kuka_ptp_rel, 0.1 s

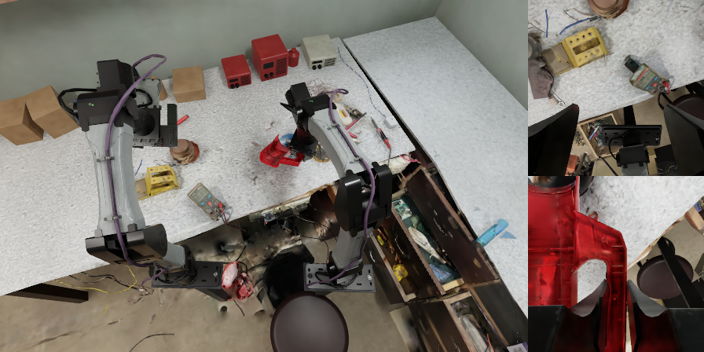R joints 20 104 94 -70 10 43, 337 -116 145, 24 -10 -97, -41 -91 -1, 18. L joints 11 85 109 -86 5 10, 277 272 299, 47 0 -88, 0 -100 0, 87. Camera -132 -20 913, 46 2 -89, 2 -100 -1

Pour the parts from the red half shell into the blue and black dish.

R: PTP_REL {A1 1.90, A2 -3.01, A3 -4.00, A4 3.12, A5 2.88, A6 1.37}
R: GRIP(0.0)
